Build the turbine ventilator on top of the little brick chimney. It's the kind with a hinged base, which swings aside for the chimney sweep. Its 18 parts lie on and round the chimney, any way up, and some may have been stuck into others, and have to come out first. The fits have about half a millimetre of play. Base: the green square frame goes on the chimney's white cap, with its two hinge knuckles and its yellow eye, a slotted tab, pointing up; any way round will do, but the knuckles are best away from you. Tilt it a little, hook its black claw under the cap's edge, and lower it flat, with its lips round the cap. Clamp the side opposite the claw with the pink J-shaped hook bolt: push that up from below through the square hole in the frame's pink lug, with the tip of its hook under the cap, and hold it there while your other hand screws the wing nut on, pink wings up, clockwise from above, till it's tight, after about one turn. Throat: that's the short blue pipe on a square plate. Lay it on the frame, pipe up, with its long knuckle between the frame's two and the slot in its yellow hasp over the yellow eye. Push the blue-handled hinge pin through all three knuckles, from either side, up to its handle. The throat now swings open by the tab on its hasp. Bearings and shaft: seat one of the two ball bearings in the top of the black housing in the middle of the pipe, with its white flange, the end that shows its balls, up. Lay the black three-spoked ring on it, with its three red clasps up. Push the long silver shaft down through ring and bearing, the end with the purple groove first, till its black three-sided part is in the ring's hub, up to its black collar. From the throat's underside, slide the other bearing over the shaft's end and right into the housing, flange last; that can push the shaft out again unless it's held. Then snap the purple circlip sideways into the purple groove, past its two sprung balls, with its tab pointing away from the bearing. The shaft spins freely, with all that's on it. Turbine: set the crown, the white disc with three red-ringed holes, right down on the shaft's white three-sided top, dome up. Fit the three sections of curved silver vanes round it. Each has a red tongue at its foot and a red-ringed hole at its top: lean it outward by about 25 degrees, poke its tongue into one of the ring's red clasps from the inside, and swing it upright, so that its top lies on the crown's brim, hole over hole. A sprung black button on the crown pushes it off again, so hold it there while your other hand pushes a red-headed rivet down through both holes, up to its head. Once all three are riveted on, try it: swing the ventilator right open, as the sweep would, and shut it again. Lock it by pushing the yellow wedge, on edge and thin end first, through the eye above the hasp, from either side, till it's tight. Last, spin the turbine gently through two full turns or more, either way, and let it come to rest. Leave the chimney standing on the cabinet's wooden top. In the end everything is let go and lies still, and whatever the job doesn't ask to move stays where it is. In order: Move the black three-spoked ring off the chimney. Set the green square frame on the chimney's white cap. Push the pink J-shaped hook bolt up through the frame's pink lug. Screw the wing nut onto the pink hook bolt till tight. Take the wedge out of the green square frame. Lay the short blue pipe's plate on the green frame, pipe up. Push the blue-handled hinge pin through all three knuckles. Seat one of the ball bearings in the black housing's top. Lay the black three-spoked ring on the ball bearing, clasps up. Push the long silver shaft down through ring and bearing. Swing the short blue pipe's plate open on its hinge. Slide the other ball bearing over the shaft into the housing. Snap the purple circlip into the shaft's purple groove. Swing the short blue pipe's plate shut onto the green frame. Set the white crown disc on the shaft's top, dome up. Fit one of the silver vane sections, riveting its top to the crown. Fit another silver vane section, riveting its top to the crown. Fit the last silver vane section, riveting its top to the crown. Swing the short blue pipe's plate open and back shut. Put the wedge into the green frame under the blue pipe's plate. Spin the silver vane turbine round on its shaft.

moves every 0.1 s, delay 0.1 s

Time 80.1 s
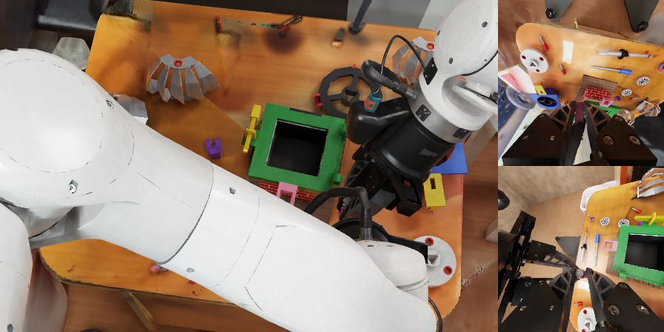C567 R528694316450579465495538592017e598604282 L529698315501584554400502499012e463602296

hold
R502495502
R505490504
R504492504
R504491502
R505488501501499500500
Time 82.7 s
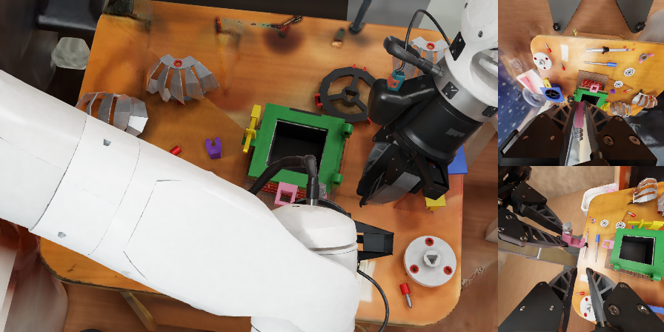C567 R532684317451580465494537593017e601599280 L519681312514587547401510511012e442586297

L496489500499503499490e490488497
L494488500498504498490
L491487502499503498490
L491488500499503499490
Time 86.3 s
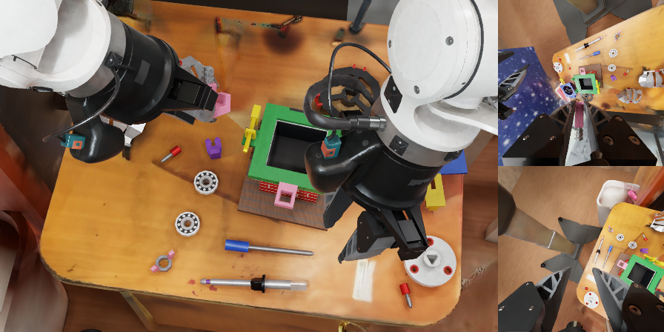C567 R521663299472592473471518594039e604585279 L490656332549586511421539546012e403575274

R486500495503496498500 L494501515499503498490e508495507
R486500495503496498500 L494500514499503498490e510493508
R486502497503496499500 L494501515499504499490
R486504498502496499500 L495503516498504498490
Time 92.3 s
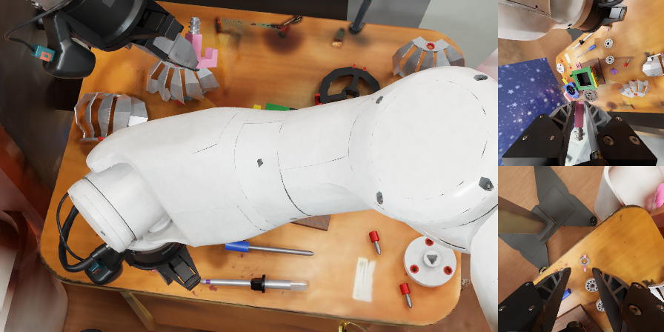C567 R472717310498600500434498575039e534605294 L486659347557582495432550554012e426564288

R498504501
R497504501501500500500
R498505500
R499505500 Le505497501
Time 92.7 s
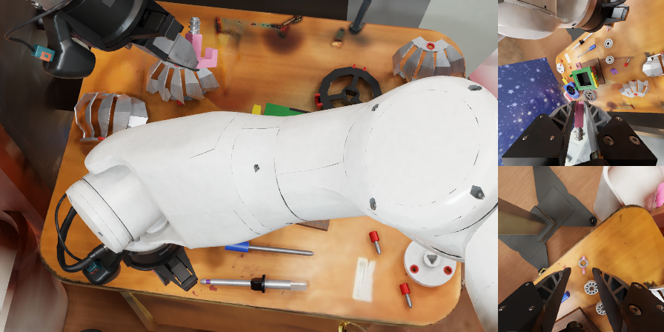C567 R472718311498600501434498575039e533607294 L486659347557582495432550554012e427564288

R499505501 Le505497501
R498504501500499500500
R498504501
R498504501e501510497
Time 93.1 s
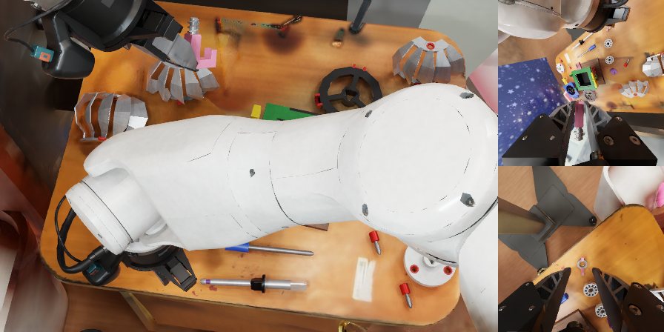C567 R471720311498600501434498575039e532608293 L486659347557582495432550554013e428563288

R499505501e502511497
R498505499500500500500
R498503500
R498502499
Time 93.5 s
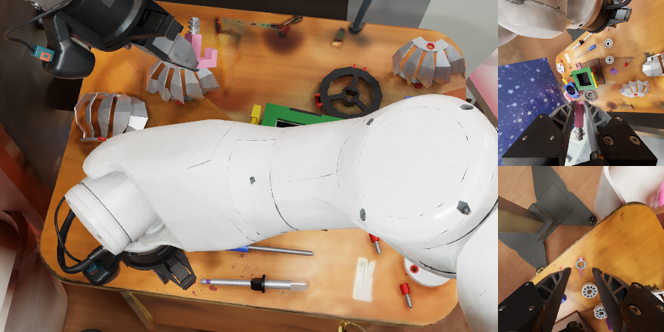C567 R471721312499600502433498574039e532610292 L486659347557582495432550554013e428563288

hold
hold
hold
R500509499
R501516500
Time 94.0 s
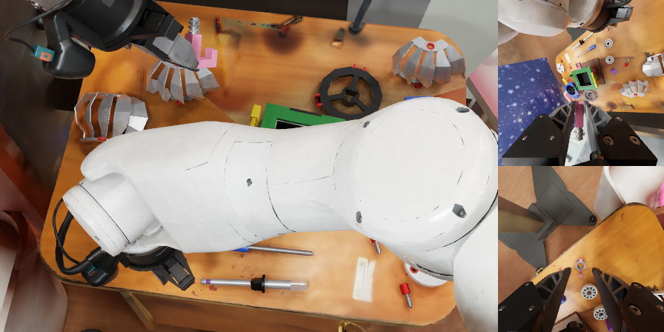C567 R471722312499600502433498574039e531612291 L486659347557582495432550554013e428563288

R501517500
R500513501500500499500
R500510501
R500508500
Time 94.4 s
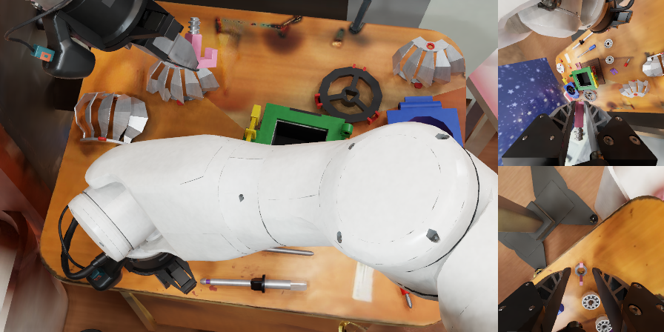C567 R471728312499600502433498574039e529615289 L486659347557582495432550554013e428563288

R501507500
R500506500
R500506501e501510495
R499506501501500499500e501511495
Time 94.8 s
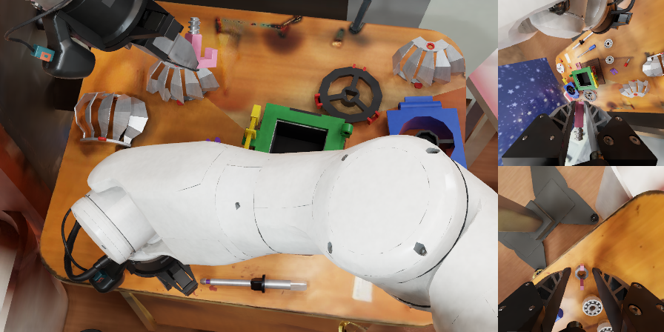C567 R471730313500600502432498573039e528618288 L486659347557582495432550554013e428563288

R499504498
R499502498
R499503499
R499502499
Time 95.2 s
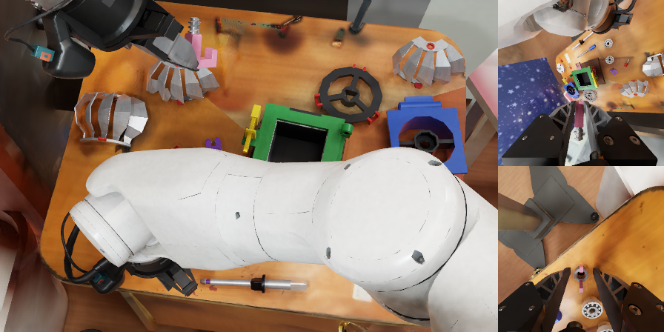C567 R471731313501600502433499574039e528620287 L486659347557582495432550554013e428563288

R500502499
R500502499500500501461
R500502499500500501461
R499500500500500501476e500503498
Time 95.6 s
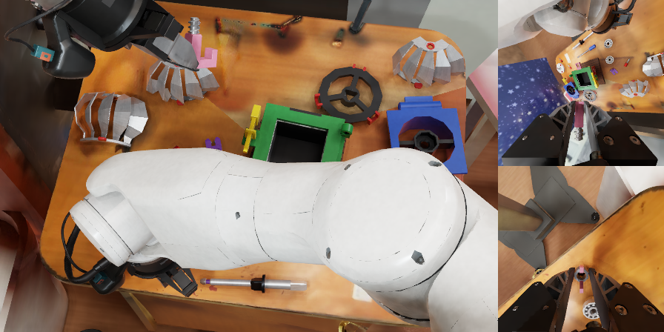C567 R471731312501600502433499574022e528620287 L486659347557582495432550554013e428563288

R499499501500500500481
R500500499500501500481
R499500499500501500481
hold
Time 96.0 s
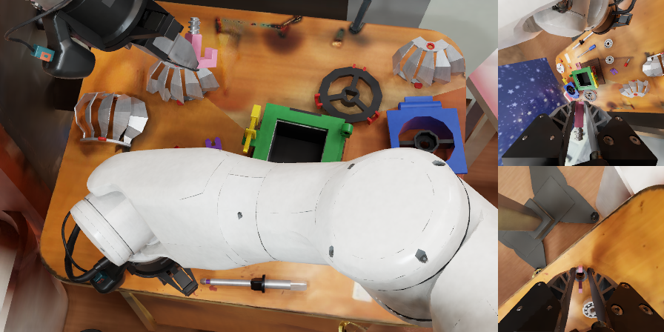C567 R471731312501600502433499574020e529620287 L486659347557582495432550554013e428563288

hold
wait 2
R500484500500499501490
R501467501
R505455505501497500490
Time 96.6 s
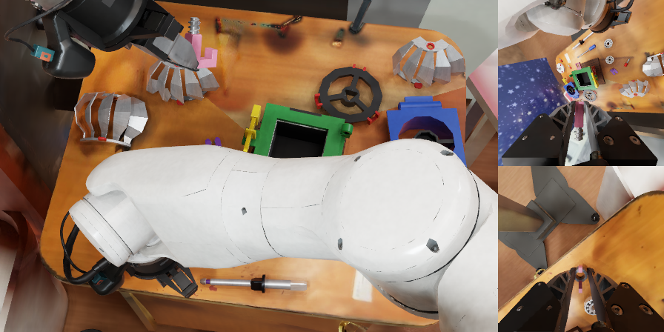C567 R472727312501600502433499574020e531617289 L486659347557582495432550554013e428563288

R507452505501495500490
R514451508501494500490
R520451510501494500490
R528456513501494500490
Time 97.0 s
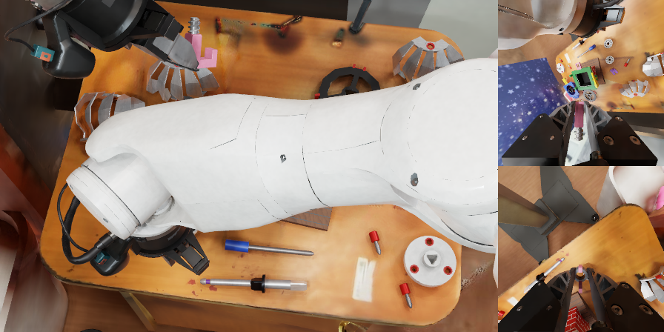C567 R477708314501600502428499570020e541604296 L486659347557582495432550554013e428563288

R533461514501493500490
R534473514501494500490
R532482513501494500490
R531487511500494499490
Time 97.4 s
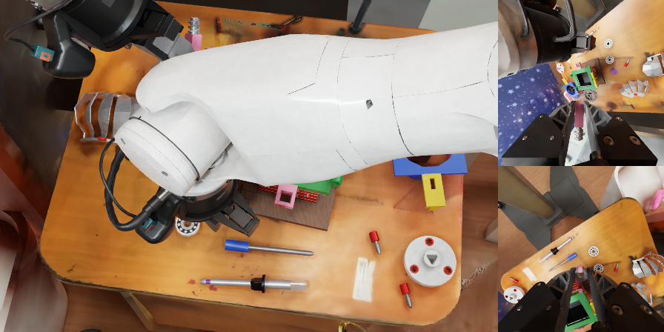C567 R489695319500600503422498563020e554591299 L486659347557582495432550554013e428563288

R531495512501494499490
R531502512501494500490
R529504510500495499490
R518502507
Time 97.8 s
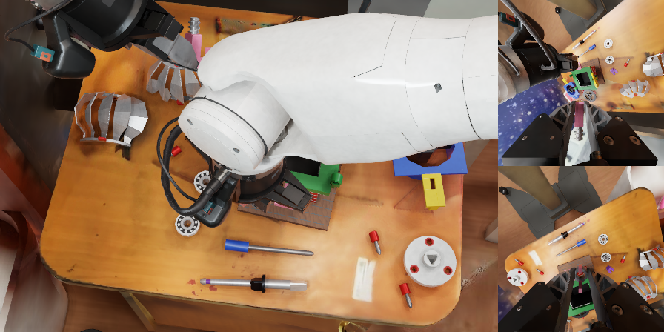C567 R503694324501600503417499555020e563587299 L486659347557582495432550554013e428563288

R512506505501498500490
R511510504501496500490
R511511503500497500490
R509509503500498500490
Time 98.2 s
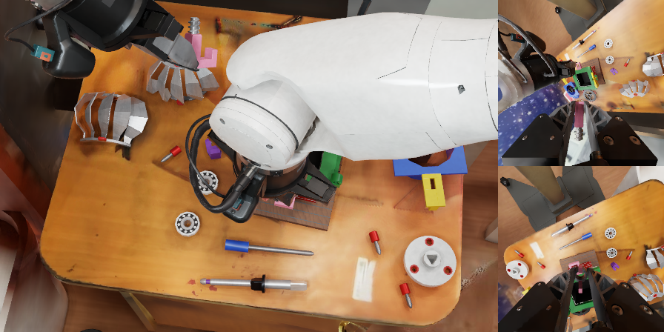C567 R507697326501600504414499552020e566588298 L486659347557582495432550554013e428563288

R508507503
R506506502500498500490
R505505502
R506505502
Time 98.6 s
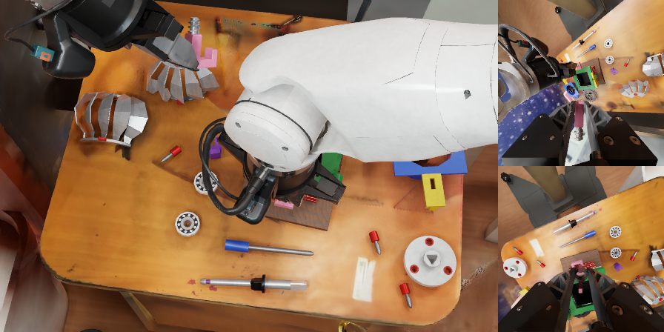C567 R509699326501600504413499550020e567589298 L486659347557582495432550554013e428563288

R505505502500499500490
R505505502
R504503502
R503502502
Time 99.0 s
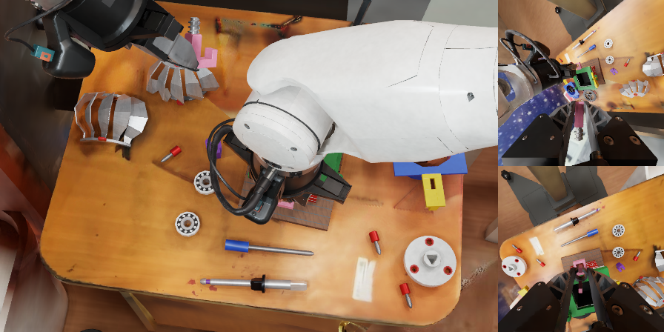C567 R511701327501600504413499549020e567589298 L486659347557582495432550554013e428563288

R501501501
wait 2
L501500500500500499490e499501500
L503499500500499497490e498501500
L507497501500498495490e497502499
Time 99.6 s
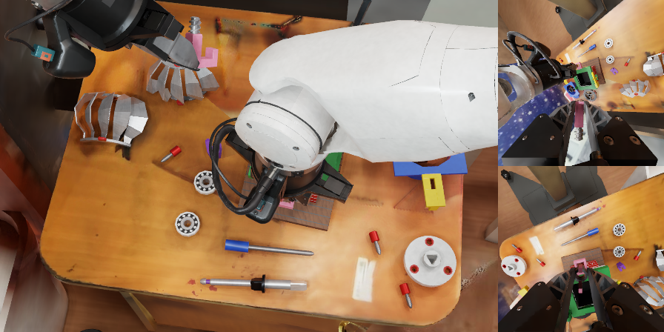C567 R511701327501600504413499549020e568589298 L487658348558581496433551554013e427564288

L510495500499496493490e496502499
L514492501499495491490e495502498
L515491502500494490490e494502498
L517488504499492488490e493502498
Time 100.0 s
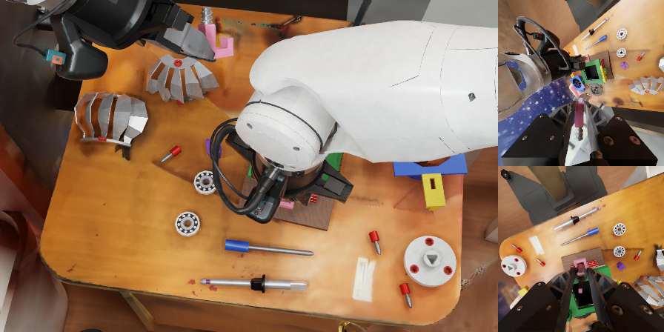C567 R511701327501600504413499549020e568589298 L491655348567574499436558550013e426564287

L517485505499490486490e492503497
L517483508499489485490e491503497
L515481510498488484490e491504497
L513479513498486484490e490504496
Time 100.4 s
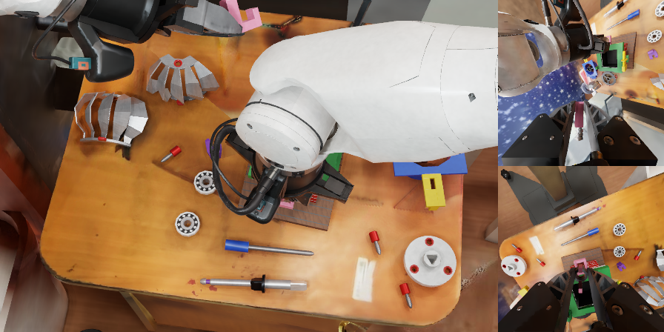C567 R511701327501600504413499549020e568589298 L499648352581558510443572539013e423565286

L509479515497484484490e489504495
L505478518497482483490e489504495
L499480520496481483490e489505495
L494482521494480483490e488505494
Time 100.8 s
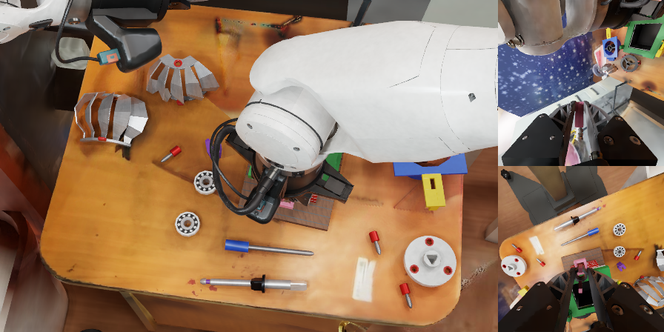C567 R511701327501600504413499549021e568589298 L501637361588535534457588521013e418567284

L488485523493478484490e488505494
L482489523492477485490e487505493
L476494521491476485490e487505493
L471500519489475485490e488505492
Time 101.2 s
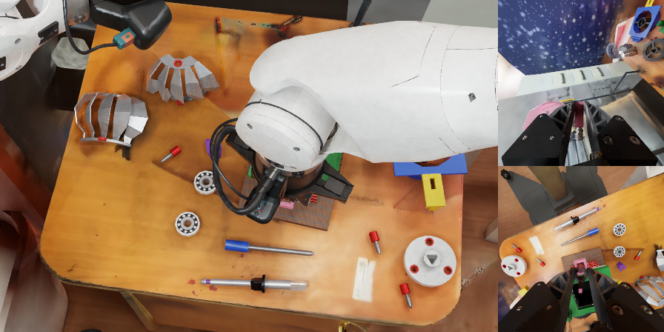C567 R511701327501600504413499549021e568589298 L493631373577520561476597498013e413569281

L468507515487476487490e488506492
L465513511486476488490e488506492
L463519506484475488490e488506491
L463527499482476489490e488506491
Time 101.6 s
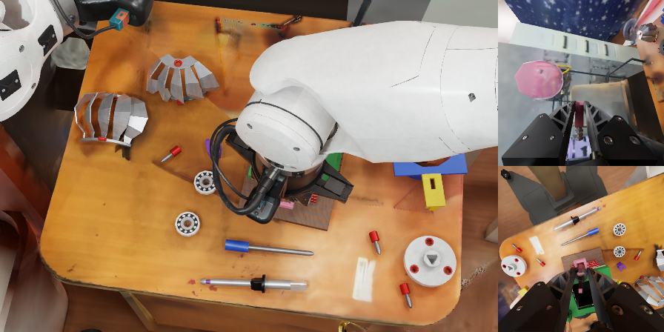C567 R511701327501600504413499549021e568589298 L477635379552523582501596473013e408571277

L464532493481478490490e489506491
L466537486480479490490e489506491
L470539478479480490490e489506491
L475542471477481491490e490506490
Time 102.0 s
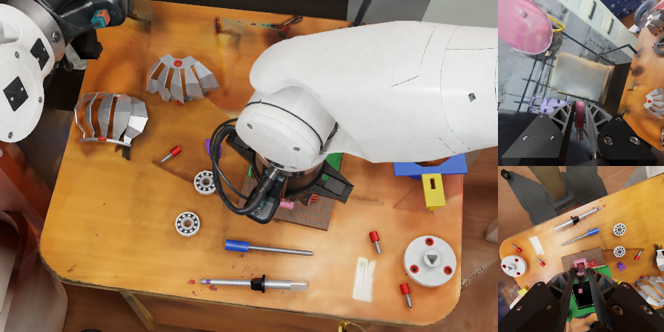C567 R511701327501600504413499549021e568589298 L461650374528542586527583451013e403573274

L480542465477482492490e490506491
L485540459477484492490e491505491
L490539455477486492490e491505490
L495534453478488492490e491505491
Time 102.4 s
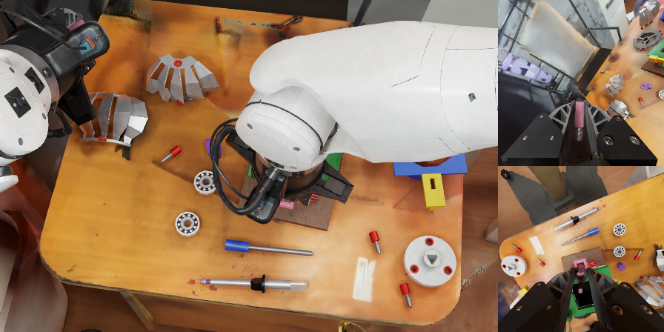C567 R511701327501600504413499549021e568589298 L453668358514568572550558436013e399575270

L500531450478489492490e492504491
L503527449478490493490e493504491
L506522451480492493490e493504492
L508518453482493493490e494504492
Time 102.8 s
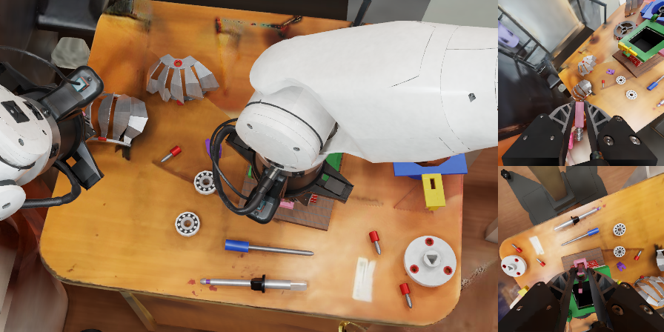C567 R511701327501600504413499549021e568589298 L453679337512586549566530431013e396577267

L509514455483494494490e495503493
L511510459484496494490e495503494
L511507464486497494490e496503494
L509505470489497495490e497503495
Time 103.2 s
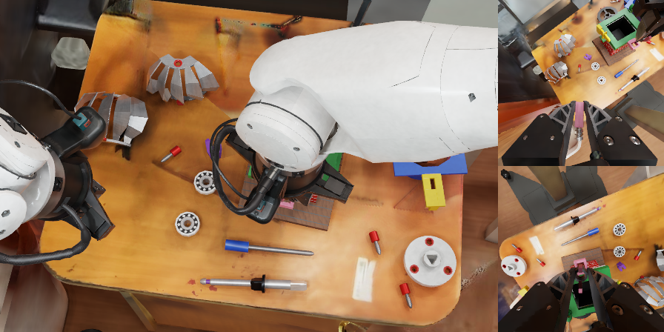C567 R511701327501600504413499549021e568589298 L456684320517594528572508431013e394578264

L508503476492497497490e497502497
L506502482494498498490e498502498
L504501490496500498490e499501498
L502500496e499501499
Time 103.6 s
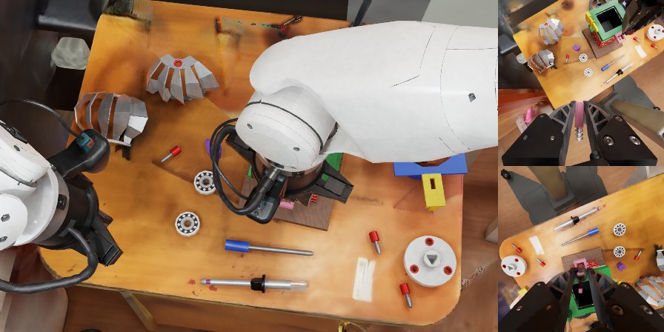C567 R511701327501600504413499549021e568589298 L458685312519596520574500433013e394578263

hold
hold
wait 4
L500503497503507503490
L499506494505514506490
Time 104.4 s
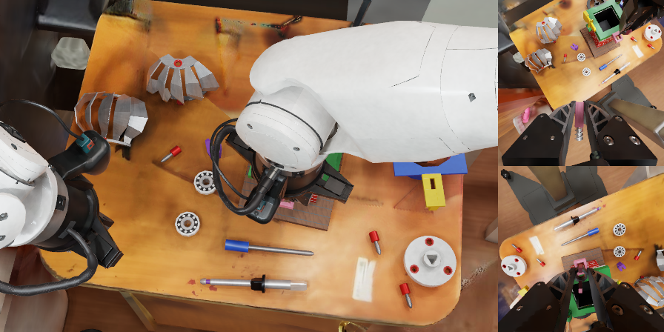C567 R511701327501600504413499549021e568589298 L458685313519596522571502430013e394578263

L500508489505516507490
L500507491505517508490
L501507491505517507490
L500507491505517507490
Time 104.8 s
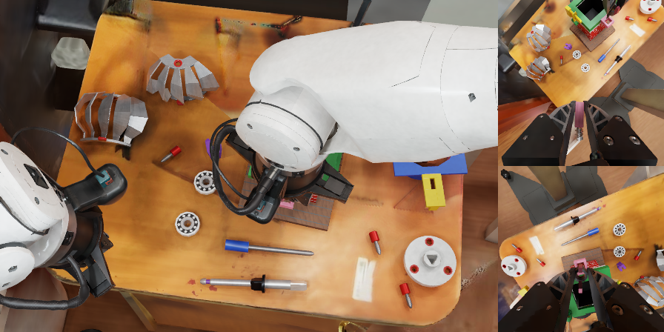C567 R511701327501600504413499549021e568589298 L458688309514596526551515415013e395578265

L500507490505516507490
L500506491506516507490
L499506491506517507490
L500506491505517507490
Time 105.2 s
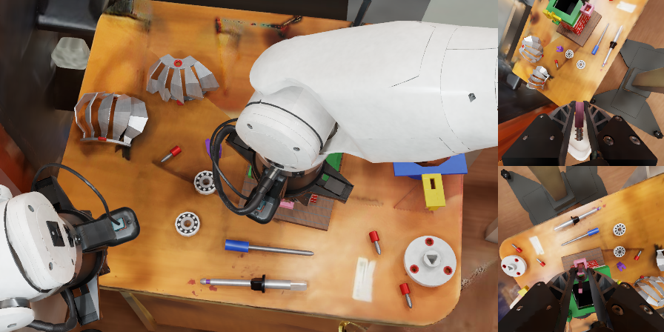C567 R511701327501600504413499549021e568589298 L457691306511594531526528408013e398576268

L501507492505516508490e513493515
L501507493506516508490
L505509496506517508490
L507510499505516508490
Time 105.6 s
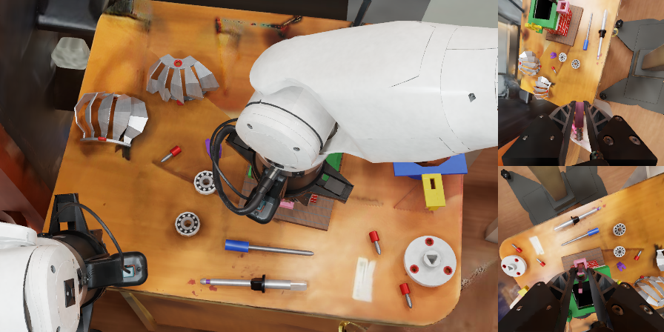C567 R511701327501600504413499549021e568589298 L458693305508592537503537407013e402575273

L509509502505513507490
L509508505504510506490
L511507506504509506490
L507504505504506504490
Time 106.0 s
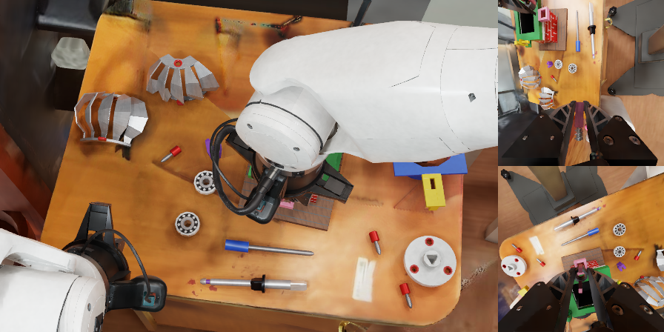C567 R511701327501600504413499549021e568589298 L462697307505590543480543412013e411577282

L508505504503507503490e520500515
L509506506504508505490e527500518
L510507507504509506490
L507506504503506504490
